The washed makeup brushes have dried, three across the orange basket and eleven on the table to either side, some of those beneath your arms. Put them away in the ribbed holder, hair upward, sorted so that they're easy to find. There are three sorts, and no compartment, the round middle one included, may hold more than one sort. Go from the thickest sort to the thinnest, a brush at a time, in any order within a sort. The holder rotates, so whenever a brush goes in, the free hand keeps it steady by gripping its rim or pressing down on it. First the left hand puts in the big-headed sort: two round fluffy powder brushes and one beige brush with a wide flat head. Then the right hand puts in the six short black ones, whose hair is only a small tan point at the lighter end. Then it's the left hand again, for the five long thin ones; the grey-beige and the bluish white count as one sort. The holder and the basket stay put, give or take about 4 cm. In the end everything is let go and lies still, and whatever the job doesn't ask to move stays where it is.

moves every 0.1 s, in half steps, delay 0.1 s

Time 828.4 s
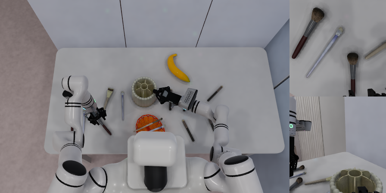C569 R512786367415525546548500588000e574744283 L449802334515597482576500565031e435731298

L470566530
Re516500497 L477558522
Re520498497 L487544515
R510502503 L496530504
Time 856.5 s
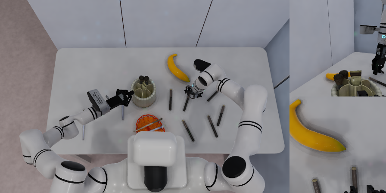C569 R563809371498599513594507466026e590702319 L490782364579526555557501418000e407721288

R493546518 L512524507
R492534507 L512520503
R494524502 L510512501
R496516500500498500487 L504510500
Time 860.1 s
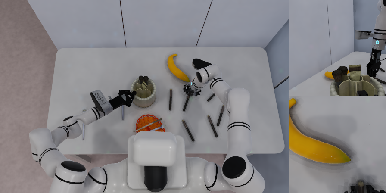C569 R561815374496599512593508465026e584706319 L493787365580525555556500417000e412724289

R502436472
R501430448500498496500
R497452446
R502476462e531486488
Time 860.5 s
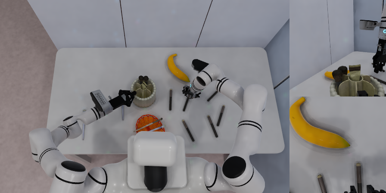C569 R558803365497599512594507465026e593699319 L493787365580525555556500417000e412724289

R501492480e517502491
R505500492
R506500500
hold
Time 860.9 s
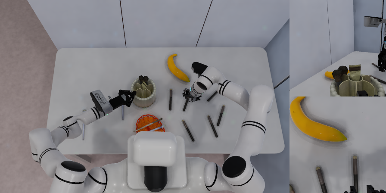C569 R558802362497599512594507466026e596698318 L493787365580525555556500417000e412724289

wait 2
R507514514
R512526527
R513544541500504500500
R509552548498506502500
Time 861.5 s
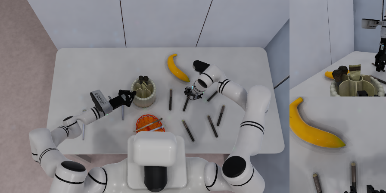C569 R562807368498599513594506466026e592701318 L493787365580525555556500417000e412724289

R502550534
R491542517
R488532505
R490522503
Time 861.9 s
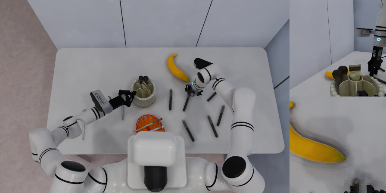C569 R564815374498599512593506464026e585708319 L493787365580525555556500417000e412724289

R492516499500500502487
R494512500500500500487
R498508502500500500478
R496506502500500500485
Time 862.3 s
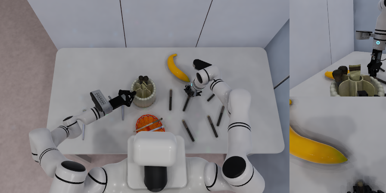C569 R563817374498599512593506464010e582710319 L493787365580525555556500417000e412724289

R496502502500500502491
R496502500500500502491
R498502500500500500491
hold
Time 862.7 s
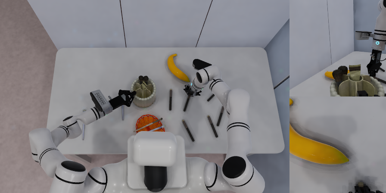C569 R563817374497599512593507464010e581710319 L493787365580525555556500417000e412724289

hold
hold
hold
R500486498
R500468496
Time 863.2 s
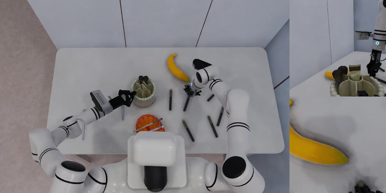C569 R562817374497599512593507464010e584708318 L493787365580525555556500417000e412724289

R490446501513486509491
R484436503523474519491
R476424500534464524491
R468414502542458525491
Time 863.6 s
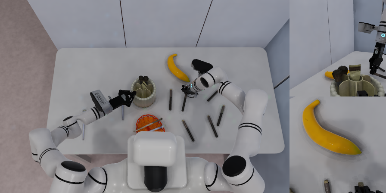C569 R555805373482595524596522483010e599704313 L493787365580525555556500417000e412724289

R446404496552454527491e601492419
R439402492556456526491e585506414
R429406481560454524491
R423404481562458522491
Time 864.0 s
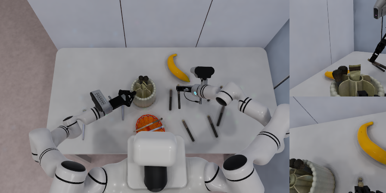C569 R539785371452574547588538529010e615704299 L493787365580525555556500417000e412724289

R411402480567462520491
R406406478569464520491
R400420468567470516491
R400422474567476514491
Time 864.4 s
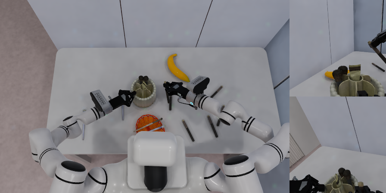C569 R521766367431540560571521567010e616715286 L493787365580525555556500417000e412724289

R402436476563482514491
R411450482561488512491
R425472485551494513491
R435484486545496513491
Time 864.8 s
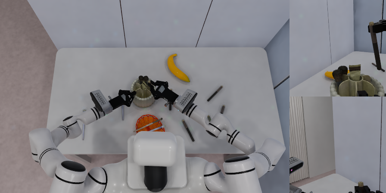C569 R503755364423507563563493578010e607731279 L493787365580525555556500417000e412724289

R463494492524498506491
R484494495506500504491
R500496502e493506492
hold
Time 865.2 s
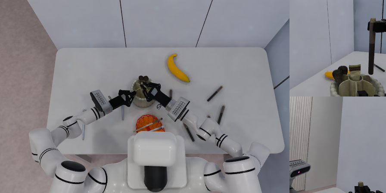C569 R498755363422498563562487577010e599736278 L493787365580525555556500417000e412724289

hold
hold
hold
hold
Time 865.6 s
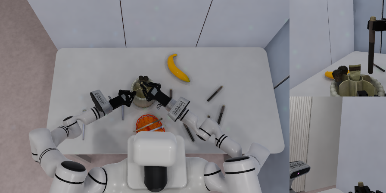C569 R498755363422497563563487577010e599737277 L493787365580525555556500417000e412724289

R502510502 L498504500
R504518502 L498508498
R504546500 L498508498
R504568498498498502491 L500508498
R504586498 L500508498
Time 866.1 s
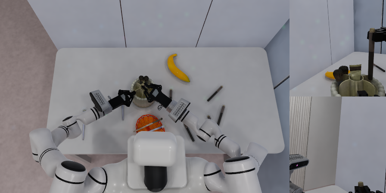C569 R501765363423499563563487577010e595738278 L492787365580524555556500417000e412724289

R502584498 L500508498
R496570494 L500508498
R491548493 L500508498
R490520495 L500508498
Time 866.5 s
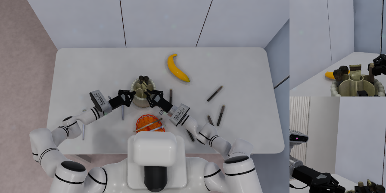C569 R503781363423499563563487577010e586741282 L492787365580524555556500417000e412724289

R490506497 L500508498
R492500497502498502514 L500508498
R498504498500500500511 L500508498
R504500494500500500509 L500508498
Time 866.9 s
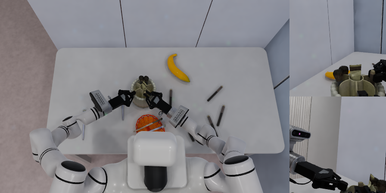C569 R502782363422499563562487577019e583742283 L492787365580524555556500417000e412724289

R511496487 L500508498
R531494476 L500508498
R540490467 L500508498
R565498476486506501500 L500504500
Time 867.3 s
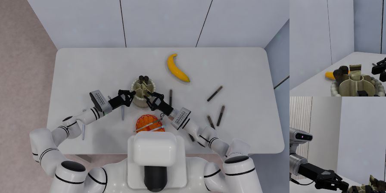C569 R506780359422497563562488577020e589741279 L492787365580524555556500417000e412724289

R579506485472514502500 L502500500
R600516498460522503500
R610526501450526503500
R621532508444532504500e568458433
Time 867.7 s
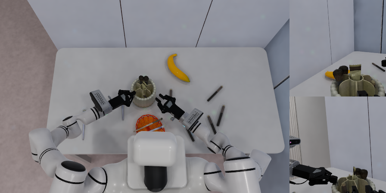C569 R522782357430513571572510569020e603735268 L492787365580525555556500417000e412724289

R625532514442534504500e559454444
R629540514440536502500
R631540518438538504500
R632538520438542506500
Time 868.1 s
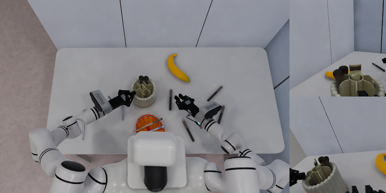C569 R548789361449542575585539536020e614726262 L492787365580525555556500417000e412724289

R630536522440542504500
R620534520442544504500
R618532524444544502500
R601528519448546499500e517452581
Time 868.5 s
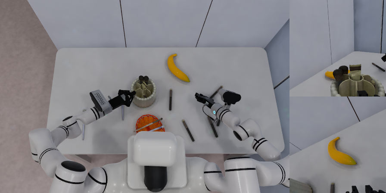C569 R573797365469571563586549487020e621716270 L492787365580525555556500417000e412724289

R602522523450548495500
R586516523455544493500
R574510521460546495500
R547508515468538494500
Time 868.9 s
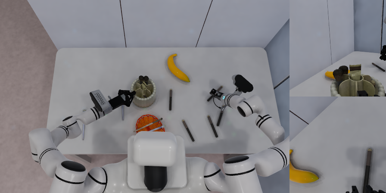C569 R593802368491590542575534443020e621709286 L492787365580525555556500417000e412724289

R531506514474532494500
R509502509486516497500
R496500504
R494502498
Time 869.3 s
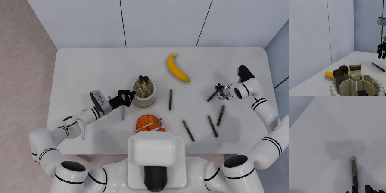C569 R597802370499595532567524430020e616707296 L492787365580525555556500417000e412724289

hold
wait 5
R509512513
R520524527
R527536542
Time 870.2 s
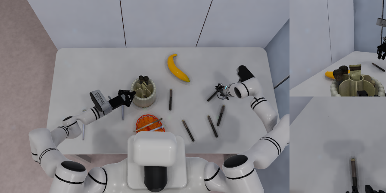C569 R600805372500595531567523430020e614709298 L492787365580525555556500417000e412724289

R525542552
R513540543
R498534532
R491526519
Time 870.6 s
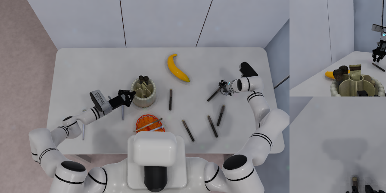C569 R605814380500595531568523430020e607713303 L492787365580525555556500417000e412724289

R493518512
R492514507500500502493
R496512504500500500493
R496508502500500500482
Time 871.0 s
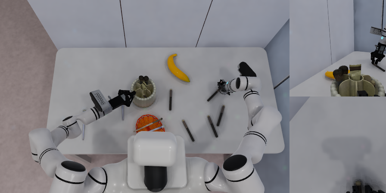C569 R605816381500595531567523430014e602715306 L492787365580525555556500417000e412724289

R496504504500500502486
R496500502500500502491
R496496500500502502491
R498496498500500500491
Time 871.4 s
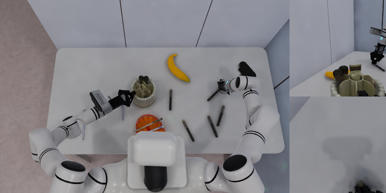C569 R604817382499595531567524430010e601715307 L492787365580525555556500417000e412724289

R504498500
R504498500
hold
hold
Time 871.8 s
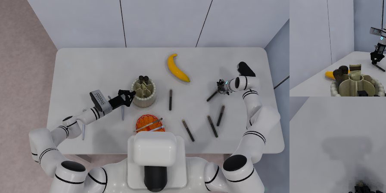C569 R603817381499595531567524430010e601715306 L492787365580525555556500417000e412724289

R506498502
R504498502
hold
hold
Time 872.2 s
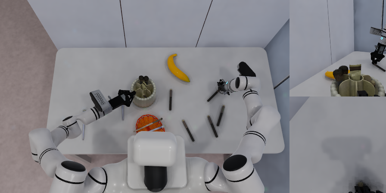C569 R604817381499595531567523430010e602714306 L492787365580525555556500417000e412724289

hold
R498484498
R500468496
R484454499512488503491
R468448502522480505491
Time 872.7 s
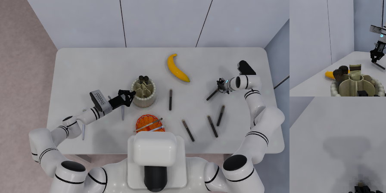C569 R601810382496594535569528433010e607713302 L492787365580525555556500417000e412724289

R444442504531472508491
R428436507537466508491
R408430506543462507491
R396428505547462507491e519530427
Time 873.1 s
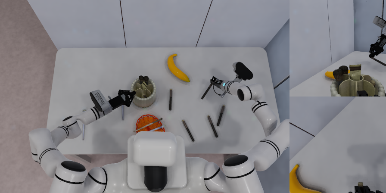C569 R584797384480581555579546461010e616713290 L492787365580525555556500417000e412724289

R386426503551462507491e505542429
R378430498553464507491
R375430494554466504491
R375428494556468502491
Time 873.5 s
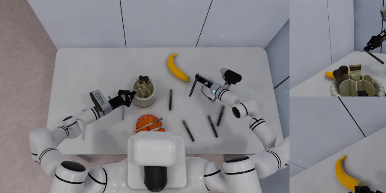C569 R561781385461555573583555504010e616720278 L492787365580525555556500417000e412724289

R375430490556472500491
R373428490556476500491
R371430486554480499491
R373432484552482497491
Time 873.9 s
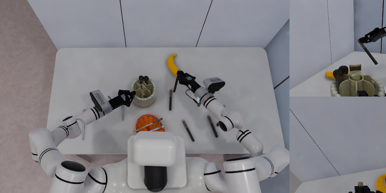C569 R536766383447525581581543540010e609730273 L492787365580525555556500417000e412724289

R383442482548486497491
R393450481544488495491
R413466484536494496491
R427480485530496496491e431534492
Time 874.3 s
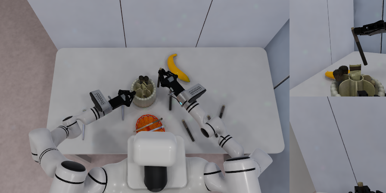C569 R516756380441502581579523557010e597739272 L492787365580525555556500417000e412724289

R457494491514498499491
R482496495
hold
hold
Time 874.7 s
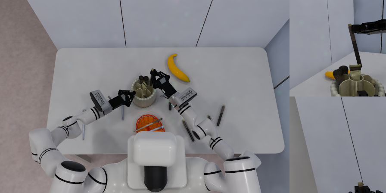C569 R510756379440498580578519559010e590742272 L492787365580525555556500417000e412724289

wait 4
R500508496 L500504500
R498518494 L500508498
R497550488502500498491 L500508498
R499574484 L500508498
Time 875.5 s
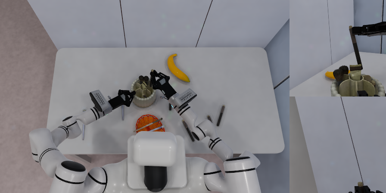C569 R510760378441497580579518559010e588743272 L492787365580524555556500417000e412724289

R499590484 L500508498
R497588486 L500508498
R495572486 L500508498
R493552488 L500508498
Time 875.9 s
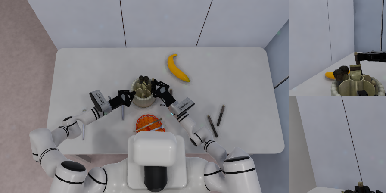C569 R511779375441498581579518559010e582744275 L492787365580524555556500417000e412724289

R494524494 L500508498
R494510498 L500508498
R498502500500500502514 L500508498
R500506500500500500511 L500508498
